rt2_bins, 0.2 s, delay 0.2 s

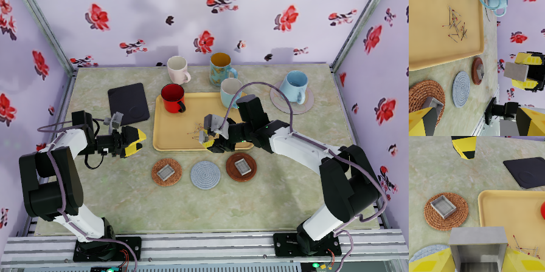R 300 -3 158, 14 85 -51, 99 -8 15, 36. L 306 211 133, 25 -91 -33, -5 -35 93, 67. Camera -158 16 955, 51 -1 -86, -2 -100 0

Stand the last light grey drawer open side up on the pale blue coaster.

0 124 129 122 106 123 137 165 125 139 124 137 127 128 70
